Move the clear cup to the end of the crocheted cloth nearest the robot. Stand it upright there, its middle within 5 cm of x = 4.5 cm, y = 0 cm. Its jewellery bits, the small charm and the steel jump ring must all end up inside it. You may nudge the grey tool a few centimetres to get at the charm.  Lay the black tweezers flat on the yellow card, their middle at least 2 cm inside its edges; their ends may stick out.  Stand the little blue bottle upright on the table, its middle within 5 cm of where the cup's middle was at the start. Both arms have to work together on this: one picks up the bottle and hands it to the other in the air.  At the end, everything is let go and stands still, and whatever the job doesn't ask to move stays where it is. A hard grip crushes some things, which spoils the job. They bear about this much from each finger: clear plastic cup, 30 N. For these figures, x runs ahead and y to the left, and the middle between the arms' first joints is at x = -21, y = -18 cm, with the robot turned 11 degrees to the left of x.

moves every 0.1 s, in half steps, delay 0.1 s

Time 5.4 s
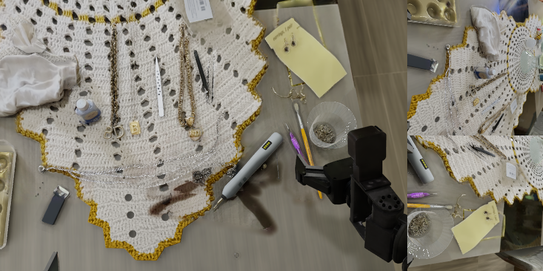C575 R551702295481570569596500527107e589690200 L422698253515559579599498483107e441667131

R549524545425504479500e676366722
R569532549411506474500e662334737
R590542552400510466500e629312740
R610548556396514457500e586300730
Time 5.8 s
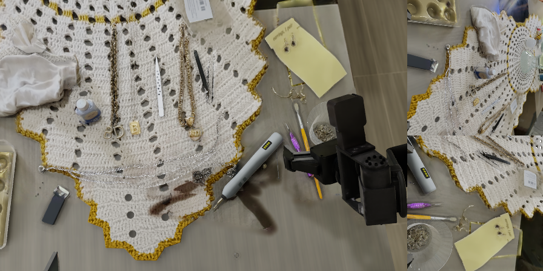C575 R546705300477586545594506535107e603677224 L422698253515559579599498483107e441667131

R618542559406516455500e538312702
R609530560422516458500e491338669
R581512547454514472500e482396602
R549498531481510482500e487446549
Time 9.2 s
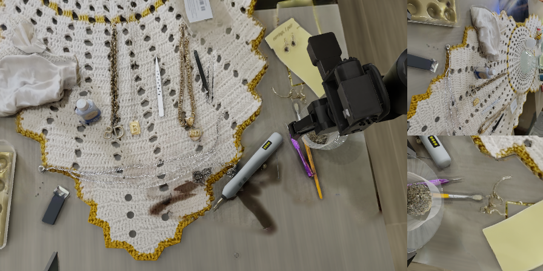C575 R550712303501600500596499526099e608646257 L422698253515559579599498483107e441667131

R385502437498488502500e469494527
R388498444500490500500
R386496442500490500500
R385498439500490500500
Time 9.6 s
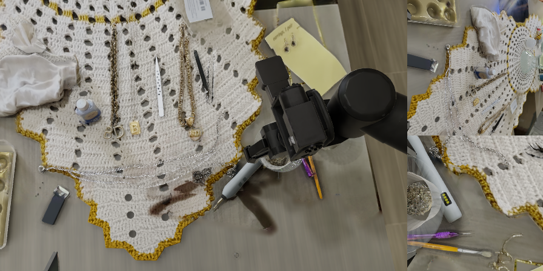C575 R527711292500600500595500532099e600647262 L422698253515559579599498483107e441667131

R385500437500490502500e435502533
R387500438500490502500e429494536
R390496442500490500500
R388498442500490500500
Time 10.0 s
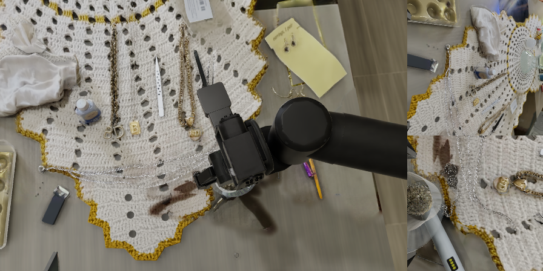C575 R504711280500600500593500538099e585649267 L422698253515559579599498483107e441667131

R387498440500492500500
R389500440500492500500e397490521
R387502440498492500500e393482518
R391502448502492498500
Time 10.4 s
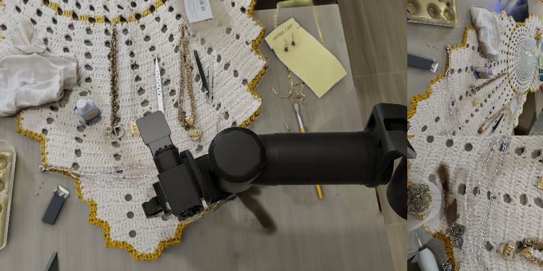C575 R481711268500600499591501542099e567650270 L422698253515559579599498483107e441667131

R414520459502492500500
R438536469
R472548485e461484501
R492548490e477478506
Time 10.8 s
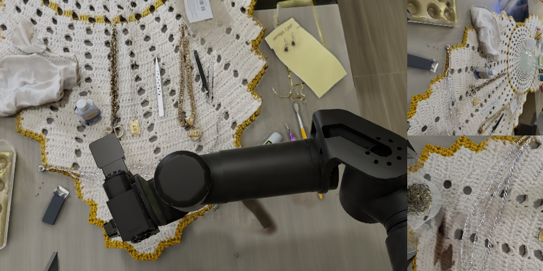C575 R467717260498600498589502545099e553650270 L422698253515559579599498483107e441667131

R507534507
R501522504
R498510502500500500514
R500506498498498500509e491478507
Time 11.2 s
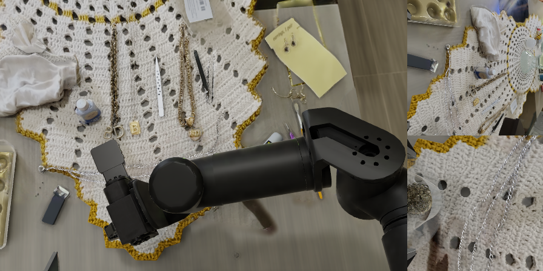C575 R468722262500600500589500545100e550647271 L422698253515559579599498483107e441667131

R500502498500498500507e493478507
R501498506
hold
hold
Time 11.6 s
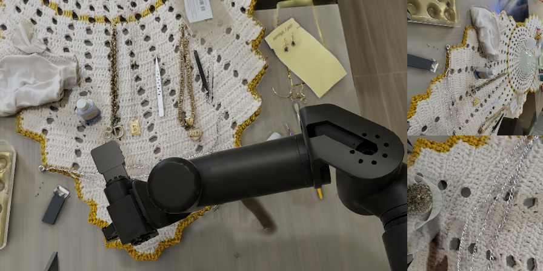C575 R468722262500600500589500546107e550645272 L422698253515559579599498483107e441667131

hold
hold
R498472500
R500446500
R526430490500502500487
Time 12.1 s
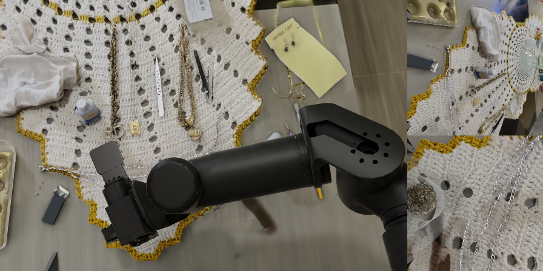C575 R468717261500600499589500546107e553644272 L422698253515559579599498483107e441667131

R556434479500502500487
R590464463500502502467e587468515
R608492454500502502474e600472509
R622516450500500498461
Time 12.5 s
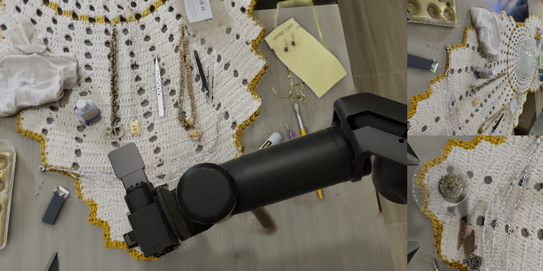C575 R484710255499600499590501544075e566640274 L422698253515559579599498483107e441667131

R618526450500500498474
R615536449498502498463
R611542446498502500476e589494479
R587534456498502500475e566484483
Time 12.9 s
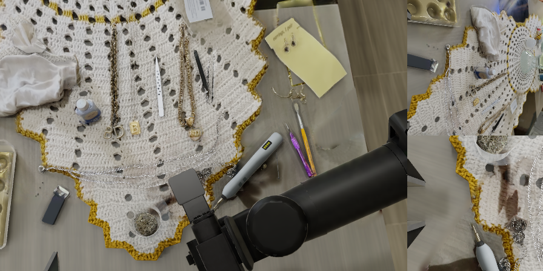C575 R506716245499600500590501543032e584639272 L422698253515559579599498483107e441667131

R568524471498502498487
R532512489500502498492
R513506494
hold
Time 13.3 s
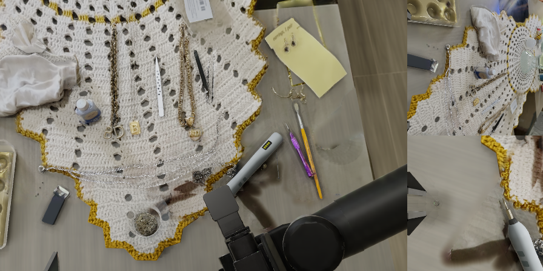C575 R514719242500600500591500542019e591638269 L422698253515559579599498483107e441667131

hold
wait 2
R497514506
R494526513
R494532513
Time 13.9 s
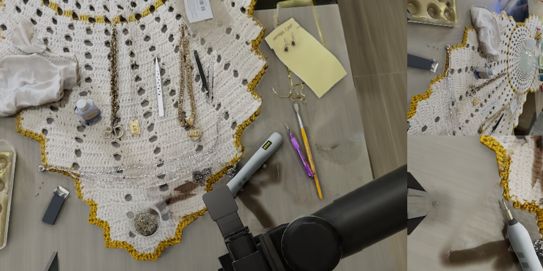C575 R514722243500600500591500542019e590638270 L422698253515559579599498483107e441667131

R496532510e484498507
R499530504e484496507
R501524504
R501516504
